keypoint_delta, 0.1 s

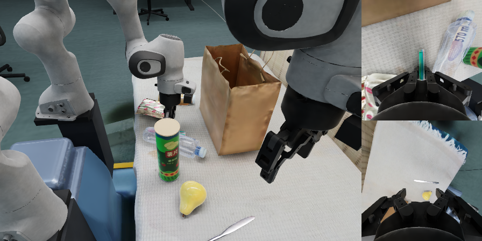R 176 318 256, -1 100 -1, -82 -1 -57, 85. L -39 612 660, -3 98 -20, -14 -20 -97, 15. Camera 636, 0 65 76, 100 0 0

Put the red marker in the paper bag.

L500496500502504514498498486
